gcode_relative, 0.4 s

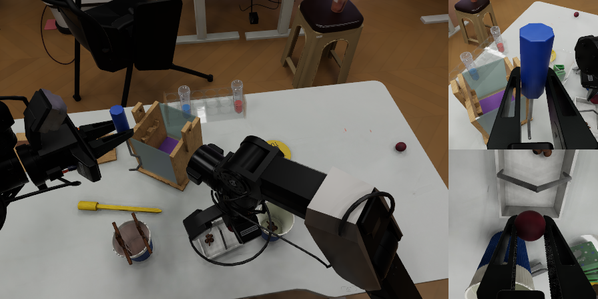R 283 -42 66, -1 7 -100, 96 29 2, 22. L 393 129 295, 48 -86 -19, -88 -48 0, 20. Camera 74 13 688, 54 -9 -84, -16 -99 0

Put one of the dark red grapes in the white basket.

T1 G91 G1 X0.0 Y1.0 Z-4.4 A-0.1 B0.4 C-0.1 S19.6
T2 G91 G1 X0.0 Y0.0 Z0.0 A0.0 B0.0 C0.0 S0.0
